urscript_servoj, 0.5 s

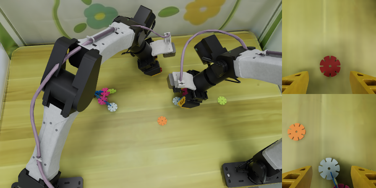R joints 23 97 53 -34 -30 -67, 261 -111 54, -2 53 -84, 100 4 0, 46. L joints -34 137 109 -42 25 49, 402 -49 41, 2 -52 -85, -100 -4 0, 49. Camera -54 79 736, 43 -8 -90, -9 -99 4
servoj([0.3949, 1.6898, 0.9222, -0.5859, -0.5165, -1.1612]) # right
rq_move(129) # right
servoj([-0.5990, 2.3887, 1.9032, -0.7381, 0.4407, 0.8498]) # left
rq_move(123) # left

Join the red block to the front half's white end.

servoj([0.3989, 1.7554, 0.8851, -0.5047, -0.5189, -1.1576]) # right
rq_move(132) # right
servoj([-0.6190, 2.4523, 1.9302, -0.7123, 0.4331, 0.8367]) # left
rq_move(125) # left
